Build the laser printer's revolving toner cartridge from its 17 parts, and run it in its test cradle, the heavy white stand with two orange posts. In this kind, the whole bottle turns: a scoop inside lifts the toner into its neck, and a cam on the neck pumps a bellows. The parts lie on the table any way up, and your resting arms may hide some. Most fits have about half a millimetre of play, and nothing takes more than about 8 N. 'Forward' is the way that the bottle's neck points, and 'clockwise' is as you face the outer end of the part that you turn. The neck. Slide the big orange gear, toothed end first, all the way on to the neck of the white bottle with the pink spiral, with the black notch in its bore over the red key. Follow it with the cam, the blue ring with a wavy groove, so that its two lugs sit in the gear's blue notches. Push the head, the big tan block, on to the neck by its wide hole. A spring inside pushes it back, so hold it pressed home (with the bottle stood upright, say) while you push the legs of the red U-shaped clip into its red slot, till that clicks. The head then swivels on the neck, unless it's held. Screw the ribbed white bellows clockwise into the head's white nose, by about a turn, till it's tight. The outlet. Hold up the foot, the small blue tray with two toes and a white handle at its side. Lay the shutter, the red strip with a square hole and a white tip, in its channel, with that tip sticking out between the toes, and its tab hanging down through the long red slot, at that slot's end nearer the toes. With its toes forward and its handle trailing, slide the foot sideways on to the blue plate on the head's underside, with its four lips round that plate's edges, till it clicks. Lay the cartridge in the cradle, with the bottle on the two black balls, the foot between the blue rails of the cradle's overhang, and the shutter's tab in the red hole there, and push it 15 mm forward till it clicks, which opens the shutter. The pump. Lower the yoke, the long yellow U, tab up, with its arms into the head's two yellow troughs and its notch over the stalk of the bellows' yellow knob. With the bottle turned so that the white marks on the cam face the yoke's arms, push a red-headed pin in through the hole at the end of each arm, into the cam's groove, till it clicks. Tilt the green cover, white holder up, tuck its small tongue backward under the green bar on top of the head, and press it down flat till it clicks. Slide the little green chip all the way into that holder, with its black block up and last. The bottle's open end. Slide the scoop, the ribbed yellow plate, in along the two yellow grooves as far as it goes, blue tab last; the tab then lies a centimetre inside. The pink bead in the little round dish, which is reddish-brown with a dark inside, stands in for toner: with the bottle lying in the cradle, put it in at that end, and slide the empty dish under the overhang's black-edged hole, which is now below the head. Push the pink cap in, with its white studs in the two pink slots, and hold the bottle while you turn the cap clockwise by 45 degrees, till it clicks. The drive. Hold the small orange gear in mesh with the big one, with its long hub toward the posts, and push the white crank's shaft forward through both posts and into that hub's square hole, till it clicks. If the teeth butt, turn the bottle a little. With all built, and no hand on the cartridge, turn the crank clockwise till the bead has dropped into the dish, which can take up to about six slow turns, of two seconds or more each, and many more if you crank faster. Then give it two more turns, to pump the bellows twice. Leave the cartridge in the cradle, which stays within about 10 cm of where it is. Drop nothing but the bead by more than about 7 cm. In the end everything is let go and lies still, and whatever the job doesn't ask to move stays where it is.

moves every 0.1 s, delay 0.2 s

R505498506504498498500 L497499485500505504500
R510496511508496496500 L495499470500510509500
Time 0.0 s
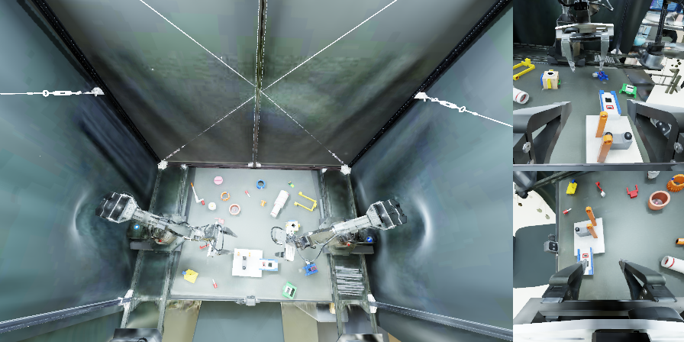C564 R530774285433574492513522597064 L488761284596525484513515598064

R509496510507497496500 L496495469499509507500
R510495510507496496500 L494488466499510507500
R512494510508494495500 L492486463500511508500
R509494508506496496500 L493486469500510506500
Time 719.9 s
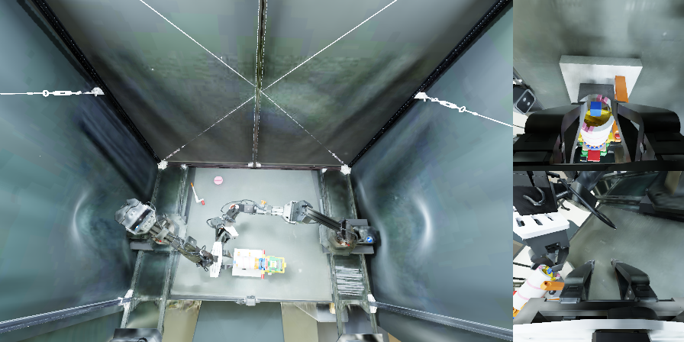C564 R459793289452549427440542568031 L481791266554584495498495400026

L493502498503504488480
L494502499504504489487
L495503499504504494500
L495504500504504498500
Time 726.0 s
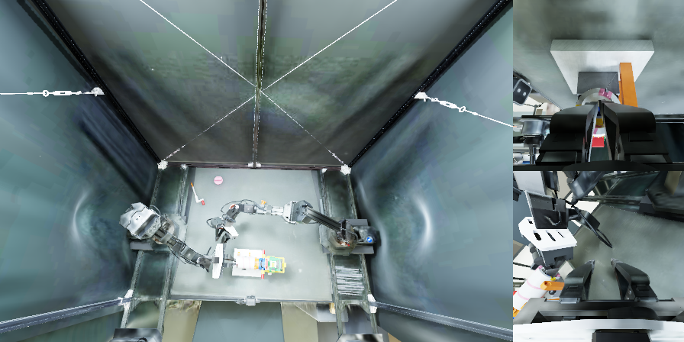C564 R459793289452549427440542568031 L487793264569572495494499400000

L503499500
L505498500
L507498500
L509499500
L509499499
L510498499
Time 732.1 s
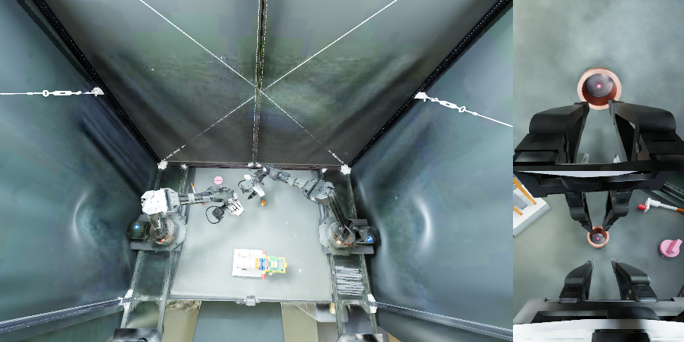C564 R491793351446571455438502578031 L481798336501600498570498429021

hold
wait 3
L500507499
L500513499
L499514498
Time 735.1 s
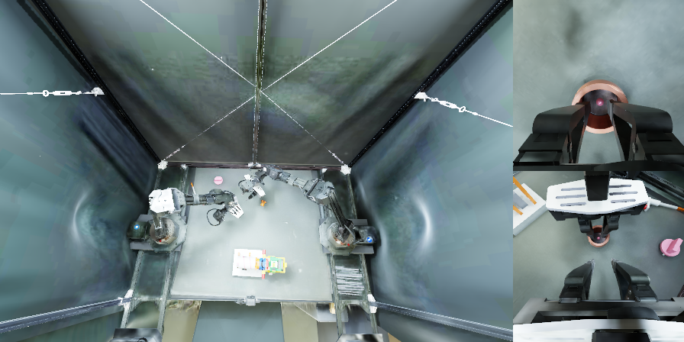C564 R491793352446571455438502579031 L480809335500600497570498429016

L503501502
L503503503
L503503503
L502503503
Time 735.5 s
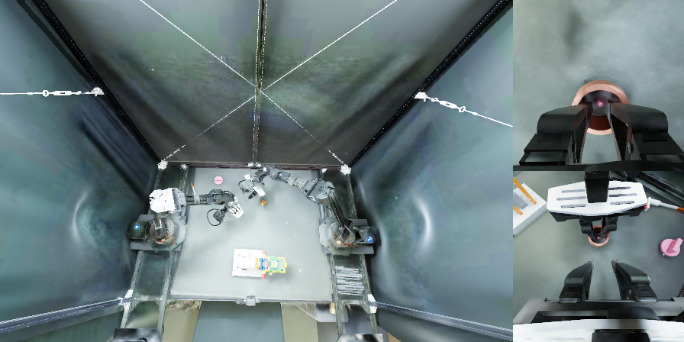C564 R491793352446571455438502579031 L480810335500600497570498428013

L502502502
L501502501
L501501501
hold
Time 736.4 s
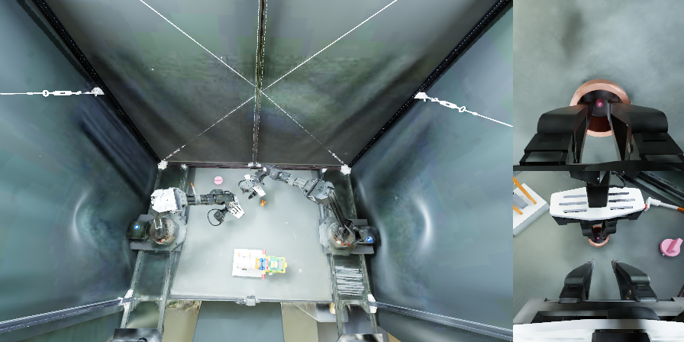C564 R491793351446571455438502579031 L481811336501600497570497428011

hold
hold
L500500500
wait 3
L500487500
L500474500
L499461497502501499500
L499453495503502497500
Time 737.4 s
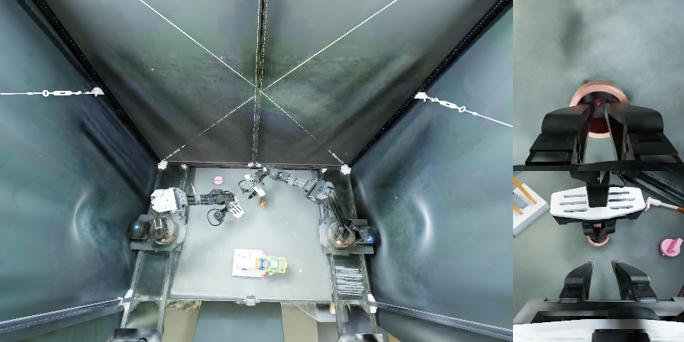C564 R491793351446571455438502579031 L480810335499600497570498428008

L501464496503502497500
L499472484507505497500
L496475474511508496500
L495480472510509496500
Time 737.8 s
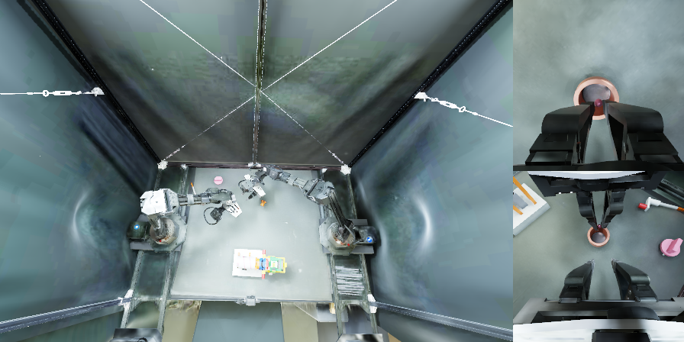C564 R491793351446571455438502579031 L478799335500600500569500427008

L496483469512510495500
L495484468514511493500
L497483463514513490500
L499484461514515489500
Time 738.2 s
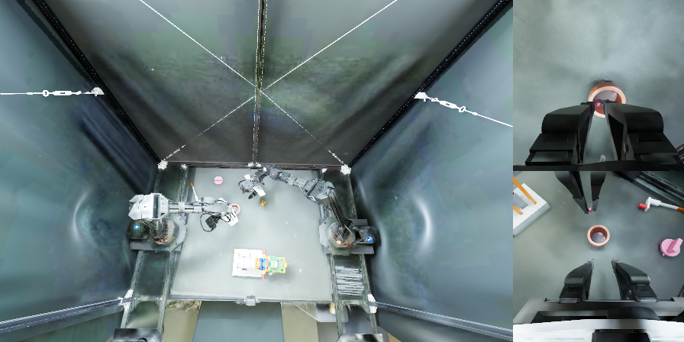C564 R491793351446571455438502579031 L476793325505599513562507422008

L500486463513514488500
L502486464511515487500
R490495489499500500500 L502488467509514487500
R480492478496501500500 L503489471507512487500
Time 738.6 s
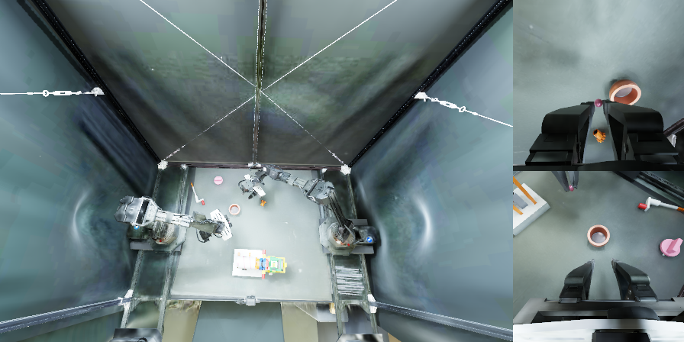C564 R491793351446571455438502578031 L475788312520594526550513415008

R474489472494501500500 L502492475505510489500
R470489465493499501500 L502493474504511489500
R470493463493499500500 L502493472503512489500
R473496465493500500500 L502493472502511490500
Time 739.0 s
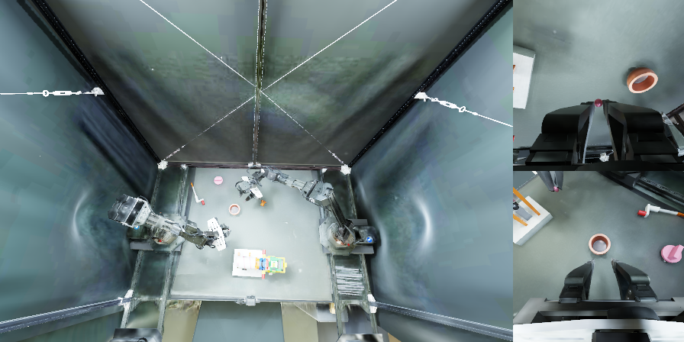C564 R486790346445569453439506579031 L476786302537588530541514410008

R473496464493500500500 L502494471501511490500
R473498462492500499500 L502494470501512489500
R474499463492500499500 L501495470500512490500
R476500461492499499500 L500497468499513490500
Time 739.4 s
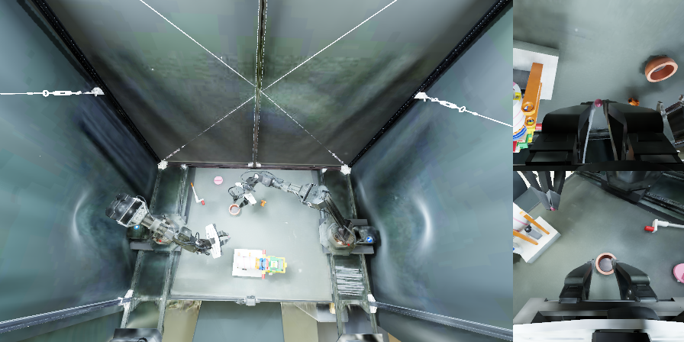C564 R478788335445565447440513579031 L477784293551582526531511406008

R477500459492499499500 L500498467499513491500
R478501461493499499500 L500499467499513491500
R479502459493499499500 L499503466498513493500
R479503458492499499500 L499508464497514494500
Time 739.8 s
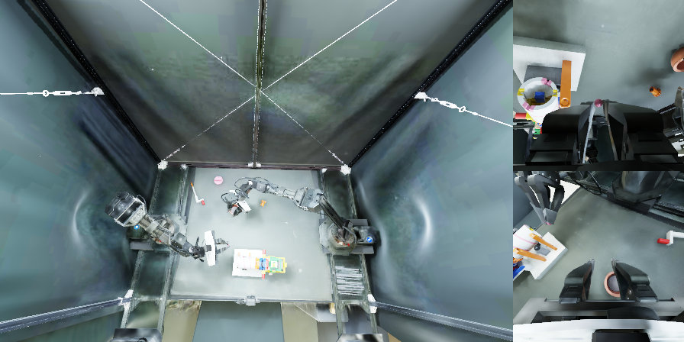C564 R471787323446561441440521577031 L477783283563576517519507402008

R481504460492499498500 L499509465497514495500
R482505458492499498500 L501518470498513498500
R484506458492499498500 L503525475498511501500
R485506460493499498500 L504527480498509502500
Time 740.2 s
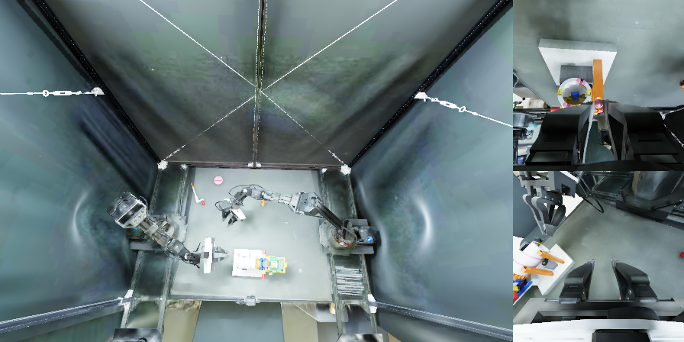C564 R465788311448556436440530574031 L477785272570571504505501400008

R488505471495499499500 L502520487499507502500
R490505476496499499500 L504513494501504501500
R492505478497500499500 L506507498
R493505478497500499500 L507505499
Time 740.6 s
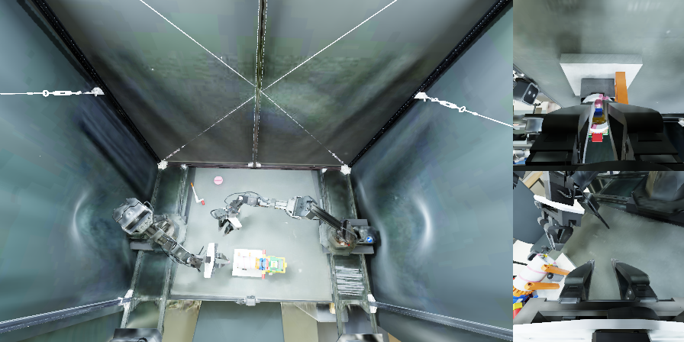C564 R462790300450553431440537571031 L478792265569572495495499400008

R493504479497499500500 L509502499
R494505481497499500500 L509500497
R494503484 L508500497
R495502485498499500500 L507499497
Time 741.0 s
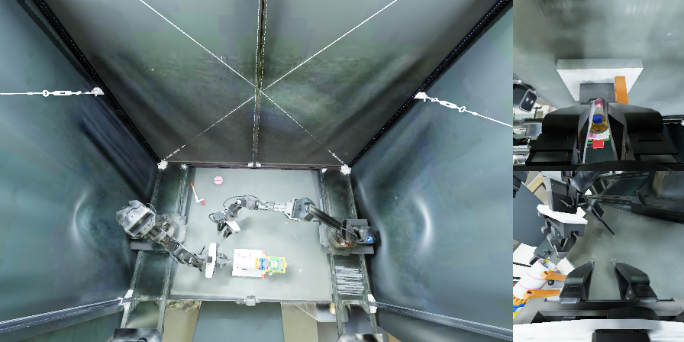C564 R460792295451551429440540570031 L479794265569573496494500400008

R495502485 L508499498
R495503484498499499500 L508499497
R496503486 L507499498
R496502489 L505498497
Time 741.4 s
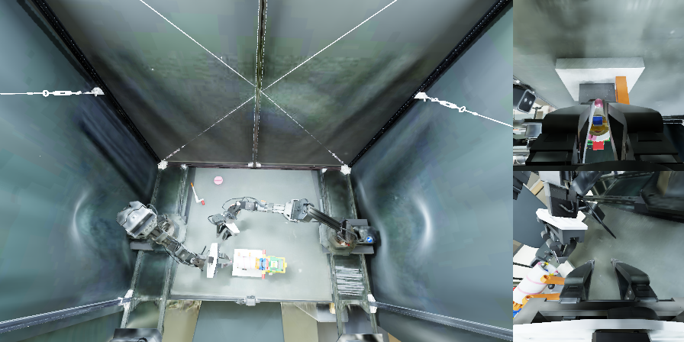C564 R460793293451550428441541569031 L481795265569573496494500400008

R497501492 L504498498
R497501493 L504497498
R497501493 L504497497
R497500493 L504497498
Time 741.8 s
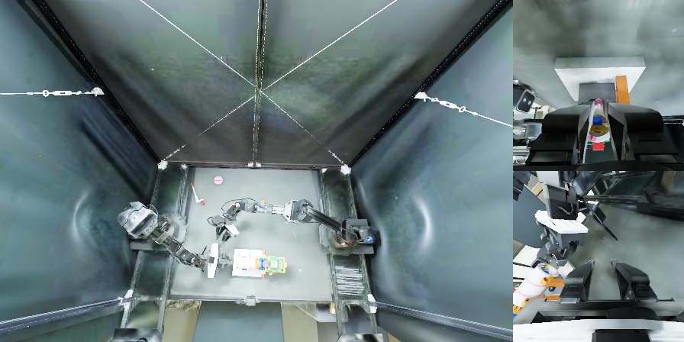C564 R459793291452550428441542568031 L481795265569573496494500400008

R497500493 L504497498
R497500493 L504497497
R498500494 L504497497
R498500496 L504497498
R499500498 L504498498
L504498498
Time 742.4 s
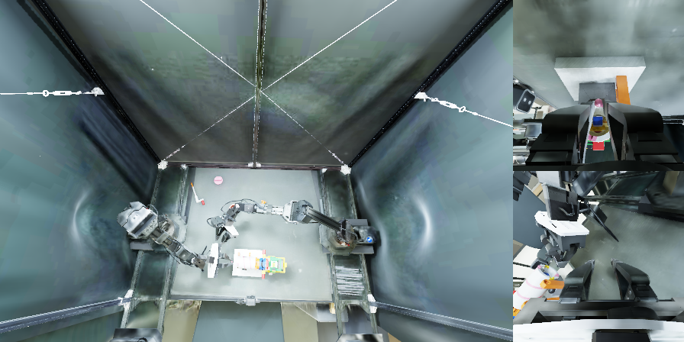C564 R459793289452549427440542568031 L481795265569573496494500400008

L504498498
L503498498
L503498498
L504498497
L504498497
L503497497
L503498498
L503497497
L504497497
L503497497
L503497497
L504497497
L504497497
L504497497
L506496496
L509495496
L507496497
L507497498
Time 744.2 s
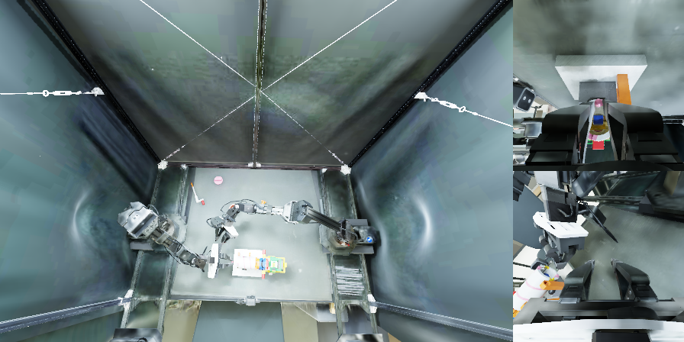C564 R458793289452549427440542568031 L482795265569572496494500400008

L509497498
L508498499
L509498499
L509499499
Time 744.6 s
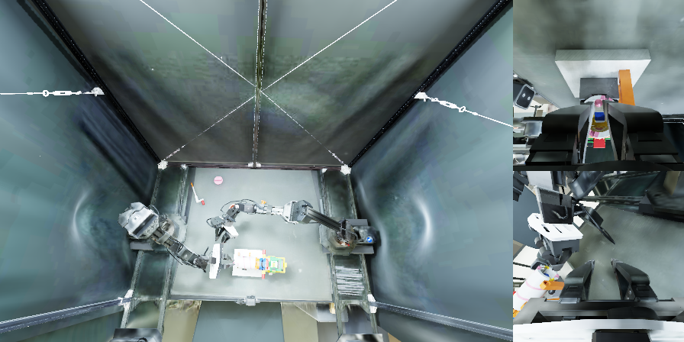C564 R458793289452549427440542568031 L484794264569572496494500400008

L507499499
L507500499
L508500499
L509501499
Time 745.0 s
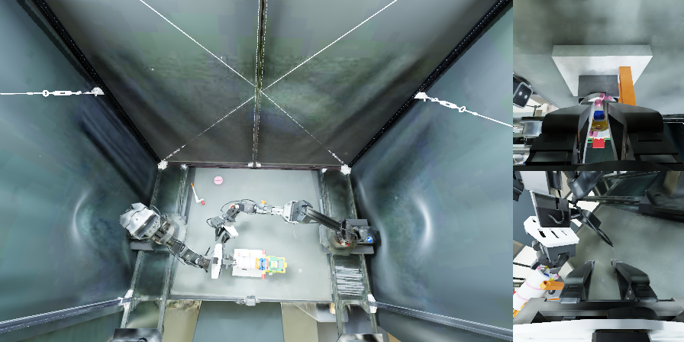C564 R458793289452549427440542568031 L486794264569572496494499400008

L509501498
L506500498
L504499499
L504498500
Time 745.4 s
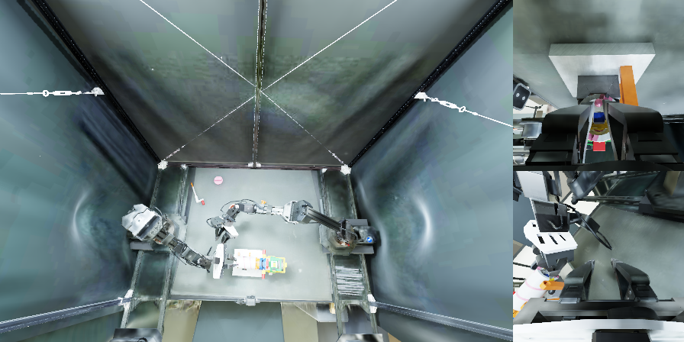C564 R458793289452549427440542568031 L488795264569573496494500400008

L500500500500500500500
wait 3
L500499500
L500498500
L501497499
L503496499
L505496498
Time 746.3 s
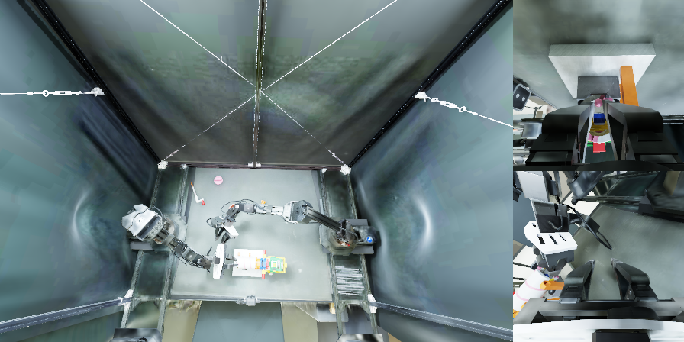C564 R458793289452549427440542568032 L488795264568573496494500400008

L505497498
L505497499
L505496498
L505496498
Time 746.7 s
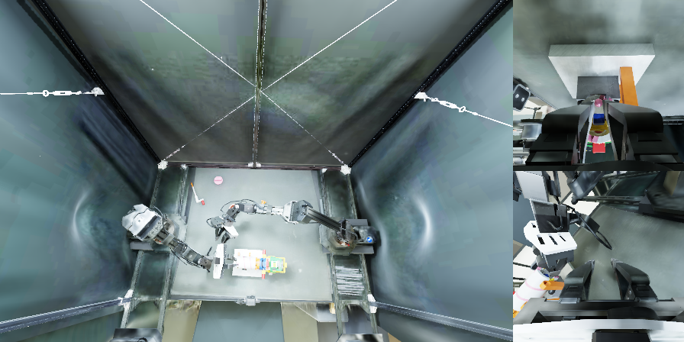C564 R458793289452549427440542568032 L488795264568573496494500400008

L505497499
L505496499
L505497499
L505496499
L505496499
L505496499
L503496499
L500495499
L498495499
L498494498
L498494498
L498495499
L498496499
L499496498
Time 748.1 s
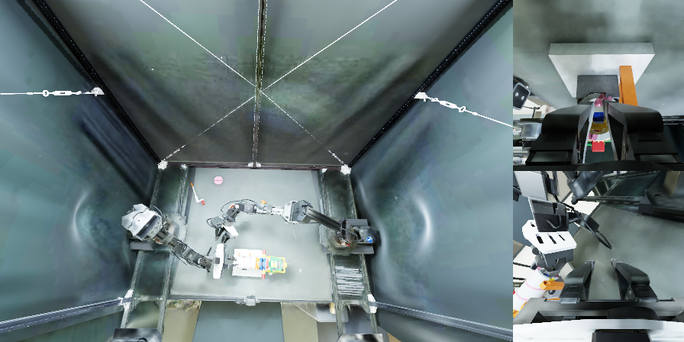C564 R458793289452549427440542568032 L488795264568573496495500400008

L499496498
L498497498
L498497498
L498497498
L498497498
L498497498
L498497498
L498497498
L499498498
hold
